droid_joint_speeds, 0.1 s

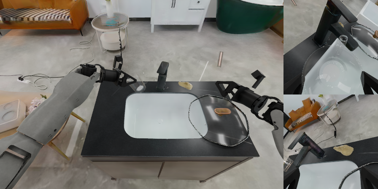R joints 7 -39 -5 118 -78 -32 -12, 587 -304 212, 88 37 -28, 18 -83 -52, 89. L joints 37 40 -39 -82 49 39 45, 691 117 156, 27 -86 -43, -80 -45 39, 81. Torso joints -345. Base. Head 0 50. Camera 161 61 664, 64 0 -77, 0 -100 0

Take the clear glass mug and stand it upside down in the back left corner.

[0.00, 0.20, 0.17, 0.05, -0.11, 0.04, 0.08, 0.00, -0.28, 0.01, 0.25, -0.18, 0.32, 0.00, -0.13, 0.55, 0.000, 0.000, 0.000, 0.00, 0.00, 0.00]
